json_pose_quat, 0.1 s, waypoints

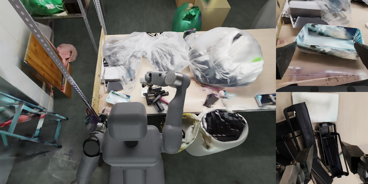R 593 -149 90, 23 -5 -97, 97 0 23, 49. L 362 219 135, 95 -16 -27, -16 -99 1, 88. Camera -177 -49 1339, 51 2 -86, 0 -100 -2
{"right": {"position": [0.593, -0.149, 0.090], "rotation": [0.100, 0.703, 0.701, 0.062], "gripper": 0.049}, "left": {"position": [0.362, 0.219, 0.135], "rotation": [0.055, 0.794, -0.062, 0.602], "gripper": 0.088}}

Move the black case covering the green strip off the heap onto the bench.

{"right": {"position": [0.601, -0.183, 0.087], "rotation": [0.102, 0.705, 0.700, 0.058]}}
